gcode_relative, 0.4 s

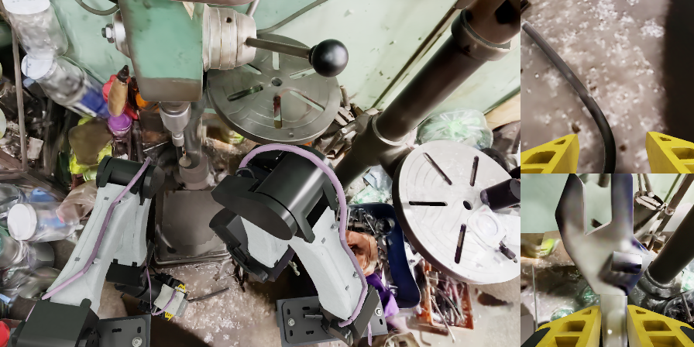R 270 -150 318, 80 -46 -39, -38 -89 26, 17. L 74 88 52, -30 -61 -74, -89 45 -1, 44. Camera 21 39 1013, 41 -21 -89, -10 -98 19

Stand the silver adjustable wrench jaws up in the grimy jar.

T1 G91 G1 X1.7 Y1.5 Z0.0 A0.0 B-0.6 C-0.1 S0.0
T2 G91 G1 X4.2 Y1.7 Z-4.5 A0.6 B-0.4 C-0.6 S44.0
